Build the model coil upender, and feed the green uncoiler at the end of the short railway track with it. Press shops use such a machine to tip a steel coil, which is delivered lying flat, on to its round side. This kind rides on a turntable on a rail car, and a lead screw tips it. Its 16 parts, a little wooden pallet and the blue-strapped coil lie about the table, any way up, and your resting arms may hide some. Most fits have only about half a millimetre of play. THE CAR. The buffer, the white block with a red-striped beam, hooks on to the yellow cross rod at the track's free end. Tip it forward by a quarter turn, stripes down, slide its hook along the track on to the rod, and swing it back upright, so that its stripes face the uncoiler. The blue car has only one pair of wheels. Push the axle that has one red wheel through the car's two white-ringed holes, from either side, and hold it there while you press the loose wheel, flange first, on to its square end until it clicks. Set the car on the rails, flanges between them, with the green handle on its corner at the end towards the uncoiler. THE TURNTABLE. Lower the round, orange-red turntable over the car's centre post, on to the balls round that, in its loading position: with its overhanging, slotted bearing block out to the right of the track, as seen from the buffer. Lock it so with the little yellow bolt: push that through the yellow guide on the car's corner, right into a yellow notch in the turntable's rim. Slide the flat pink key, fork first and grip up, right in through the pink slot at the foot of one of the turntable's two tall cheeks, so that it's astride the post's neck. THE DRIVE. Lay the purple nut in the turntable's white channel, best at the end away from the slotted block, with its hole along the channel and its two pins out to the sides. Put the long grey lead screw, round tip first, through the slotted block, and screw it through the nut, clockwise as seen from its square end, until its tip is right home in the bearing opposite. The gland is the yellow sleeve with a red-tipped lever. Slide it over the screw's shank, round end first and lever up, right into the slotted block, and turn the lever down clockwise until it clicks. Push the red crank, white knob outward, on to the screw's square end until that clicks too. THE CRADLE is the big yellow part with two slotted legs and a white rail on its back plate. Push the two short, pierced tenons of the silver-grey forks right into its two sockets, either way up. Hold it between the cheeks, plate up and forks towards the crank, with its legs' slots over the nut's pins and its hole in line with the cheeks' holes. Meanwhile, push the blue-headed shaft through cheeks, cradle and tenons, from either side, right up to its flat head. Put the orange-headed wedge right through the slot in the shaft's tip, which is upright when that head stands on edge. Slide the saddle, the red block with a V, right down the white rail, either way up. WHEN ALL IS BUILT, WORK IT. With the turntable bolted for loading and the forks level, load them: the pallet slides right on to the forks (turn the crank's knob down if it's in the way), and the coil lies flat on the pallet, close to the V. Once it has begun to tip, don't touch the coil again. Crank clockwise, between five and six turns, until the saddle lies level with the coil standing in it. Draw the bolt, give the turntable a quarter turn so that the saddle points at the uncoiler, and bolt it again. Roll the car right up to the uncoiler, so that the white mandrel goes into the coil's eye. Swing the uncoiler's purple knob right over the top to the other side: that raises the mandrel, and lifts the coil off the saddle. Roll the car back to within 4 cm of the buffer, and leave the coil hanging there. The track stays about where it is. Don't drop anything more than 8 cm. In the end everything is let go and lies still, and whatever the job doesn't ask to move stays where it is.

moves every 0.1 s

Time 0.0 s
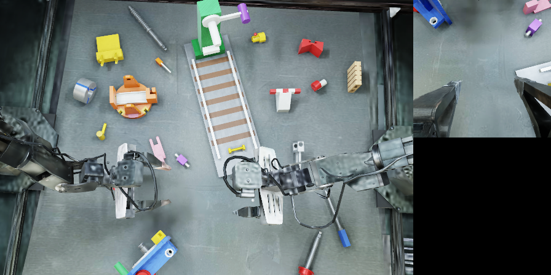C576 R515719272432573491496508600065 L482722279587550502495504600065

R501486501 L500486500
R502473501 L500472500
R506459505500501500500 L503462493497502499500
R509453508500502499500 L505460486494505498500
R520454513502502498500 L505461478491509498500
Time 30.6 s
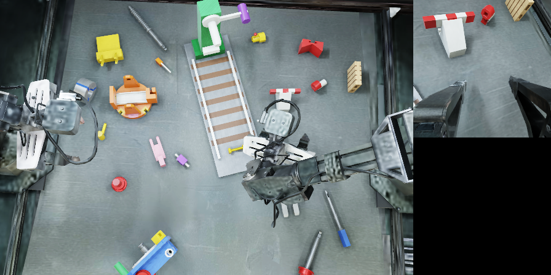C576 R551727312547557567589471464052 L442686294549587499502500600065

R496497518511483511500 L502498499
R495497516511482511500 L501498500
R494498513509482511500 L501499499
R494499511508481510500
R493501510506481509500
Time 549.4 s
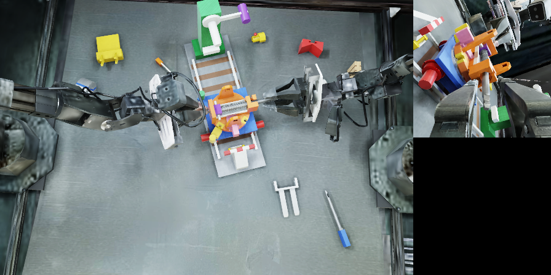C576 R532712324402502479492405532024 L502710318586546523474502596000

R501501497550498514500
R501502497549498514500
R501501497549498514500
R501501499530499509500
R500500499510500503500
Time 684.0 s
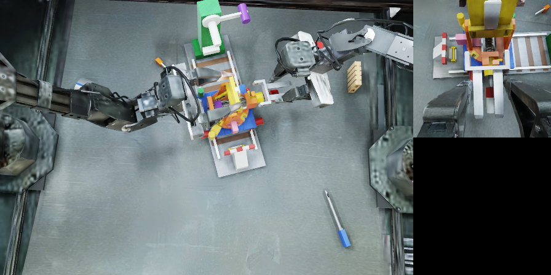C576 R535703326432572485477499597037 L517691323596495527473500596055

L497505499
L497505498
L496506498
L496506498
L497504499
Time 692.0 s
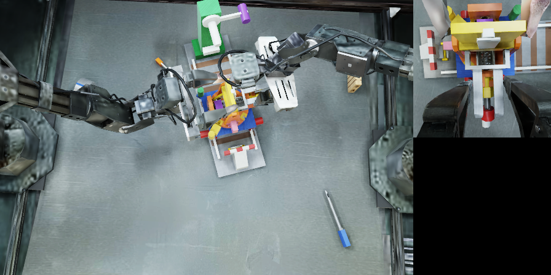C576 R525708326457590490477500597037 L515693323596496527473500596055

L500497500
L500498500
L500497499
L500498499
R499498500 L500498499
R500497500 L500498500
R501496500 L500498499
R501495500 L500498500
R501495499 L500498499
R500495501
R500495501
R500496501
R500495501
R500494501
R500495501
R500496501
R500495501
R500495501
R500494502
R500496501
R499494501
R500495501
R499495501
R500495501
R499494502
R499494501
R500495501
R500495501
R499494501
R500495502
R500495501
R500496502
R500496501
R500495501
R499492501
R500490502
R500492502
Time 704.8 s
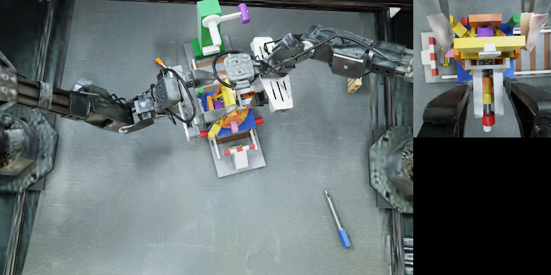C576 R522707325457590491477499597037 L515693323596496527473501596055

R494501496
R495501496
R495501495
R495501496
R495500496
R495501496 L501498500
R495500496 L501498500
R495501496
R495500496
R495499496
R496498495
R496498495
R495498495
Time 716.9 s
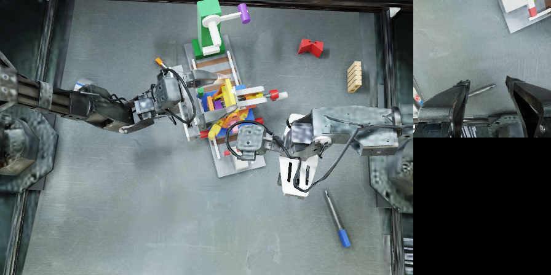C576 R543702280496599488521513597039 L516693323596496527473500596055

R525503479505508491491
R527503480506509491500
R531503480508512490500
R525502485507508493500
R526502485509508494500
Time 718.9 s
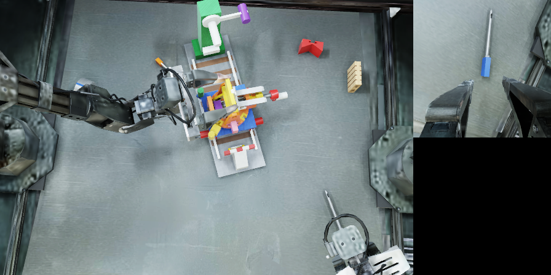C576 R576717246504586551588472539034 L516693323596496527473500596055

R513510489511506518500
R512508490510506518500
R508505495507503512500
R506506498506502511500
R504508499505503512500
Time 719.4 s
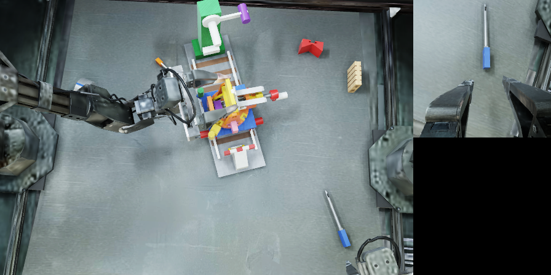C576 R580721241491580560595488530034 L516693323596496527473500596055

R504507500504502511500
R503508503504500508500
R501508507504500505500
R501509509503501504500
R501508510503501504500
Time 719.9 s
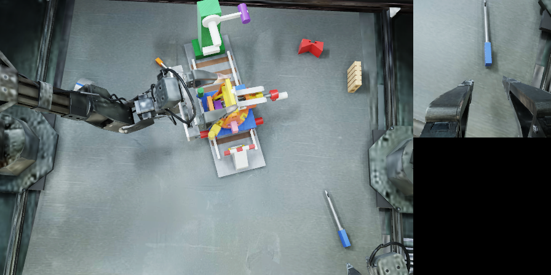C576 R581724240485578561596497527034 L516693323596496527473500596055

R501509511504500504500
R501507510504500504500
R500504508503499502500
R500501507
R500501507
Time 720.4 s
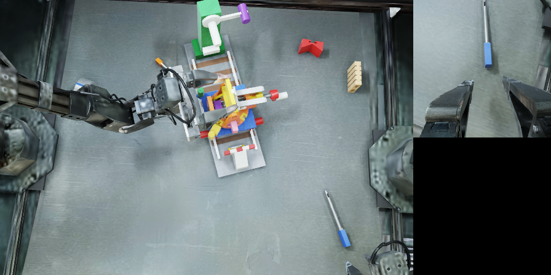C576 R581726241483577562596500527034 L516693323596496527473500596055

R500500507503500501500
R500500507503500501500
R501500507503500501500
R500500507503500501500
R500500507503499501500
R500500507503499501500
R500500507
R500500507
R501500507
R501500507
R500500507
R500500507
R500500507
R501500507
R501500507
R500500507
R500500507
R500500507
R500500507
R501500507
R501500506
R501500503
R500500502
R500500503
R500500503
R500500502
R500500502
R500500503
R500500502
R500500503
R500500503
R500500502
R501500503
R500500502
hold
R501500502
R501500503
R500500502
R500500503
R500500502
R500500503
R500500502
R500500502
R501500502
R500500502
R500500503
R500500503
R500500502
R500500503
hold
R499505507
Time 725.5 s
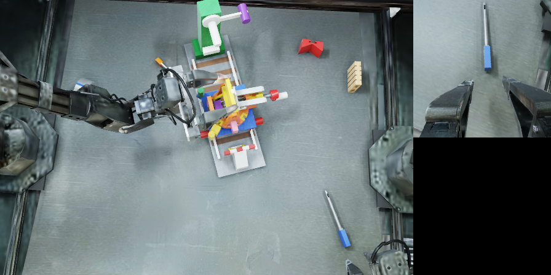C576 R581726242482576563596499528034 L516693323596496527473500596055

R498510510
R497514513
R496514514
R496509511
R496508510
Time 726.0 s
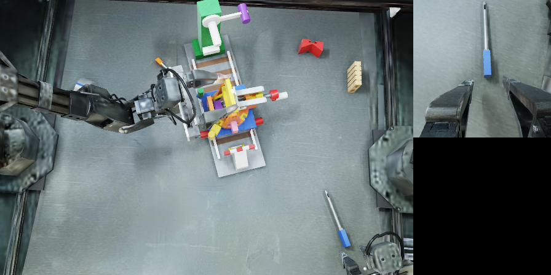C576 R580731246482576563596500529034 L516693323596496527473500596055

R497508510
R496508510
R497508510
R497508510
R497507509
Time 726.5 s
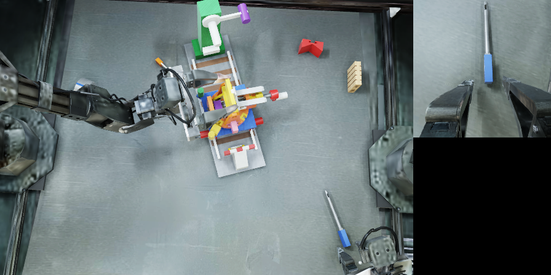C576 R579734248482576563596500529034 L516693323596496527473500596055

R497506509
R498504507 L500498499
R498502505
R499501504
R499501505
R499501505
R499501505
R498501505
R499501504
R499501504
R499501504
R499500504
R499500504
R499500503
R499500504
R499500504
R499500504
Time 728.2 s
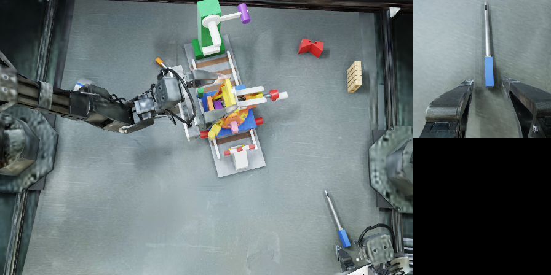C576 R579735249482576563596500528034 L516693323596496527473500596055

R499500504
R500500503
R500500503
R500500502
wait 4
R499500501500500500466
R499500500499500500466
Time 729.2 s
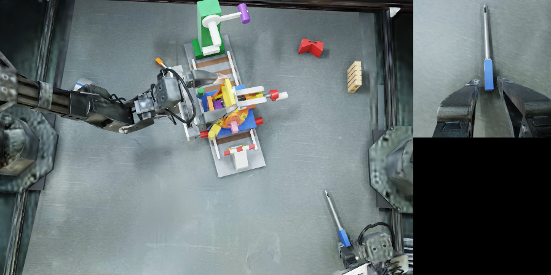C576 R579735250482575563596500528015 L515693323596496527473500596055

R500500500500500500480
R500500499500500500491
R500500499500500500491
R500500499499500500491
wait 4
R498487499
R495473499
R486466499
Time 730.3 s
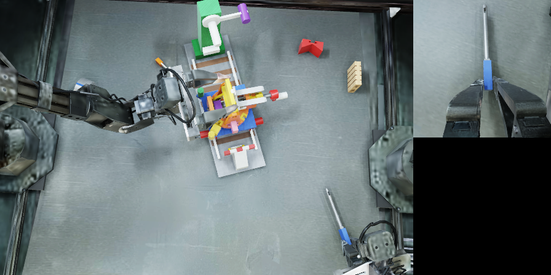C576 R578730251482575564596499527009 L515693323596496527473500596055

R478465497
R468471498
R462476500
R465482501
R464485503500500502491
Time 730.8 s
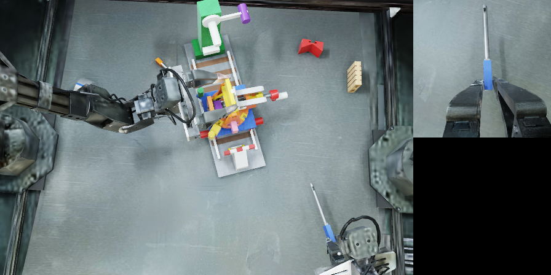C576 R566721253483575564596499527009 L515693323596496527473500596055

R462486504
R460487506500501502491
R460488510501501502491
R459487512
R461488513502500501491
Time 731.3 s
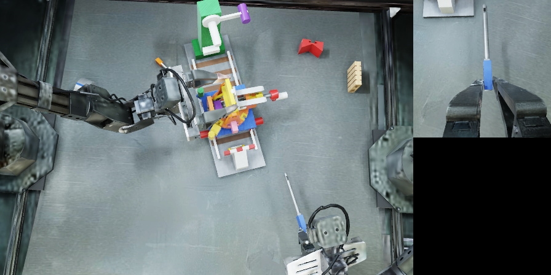C576 R550716258483574565597500525010 L515693323596496527473500596055

R461487515502500501491
R462487518503500501491
R464486518503501502491
R465485521503501502491
R466485521
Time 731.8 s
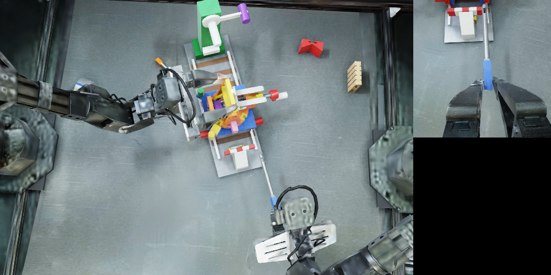C576 R536712267484572568597500523010 L515693323596496527473500596055

R469486520502500501491
R473488518502501502491
R478490515
R481490513502500502491
R484492511
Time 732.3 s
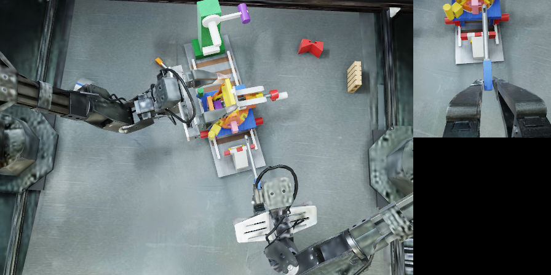C576 R528709276485570570598499521010 L515693323596496527473500596055

R488493506
R490494505
R491494504
R491494506
R490494506
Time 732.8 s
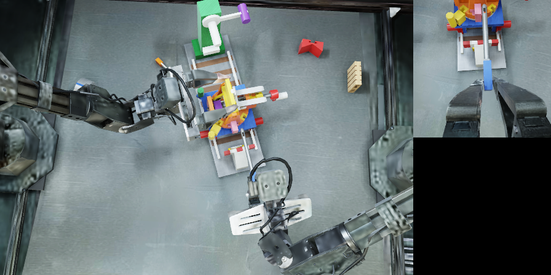C576 R526708279486569571598499521010 L515693323596496527473500596055

R490494506
R491493505501499501491
R492493504
R493493501
R494494499
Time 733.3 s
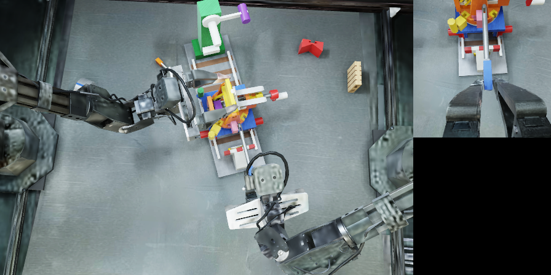C576 R524708281486569571598499521010 L515693323596496527473500596055

R494495499
R495495499
R495495499
R495495499
R495495499
R495495498
R495496499
R497498499
R498499499
hold
R498499499
R498499499
R499499499
hold
R499499502
R498499504
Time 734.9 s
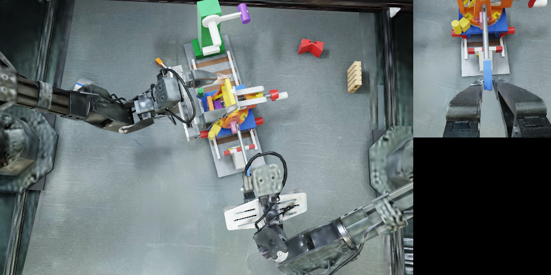C576 R523707281485569571598499522010 L515693323596496527473500596055

R498499505
R498499506
R498499507
R498499506
R499499504
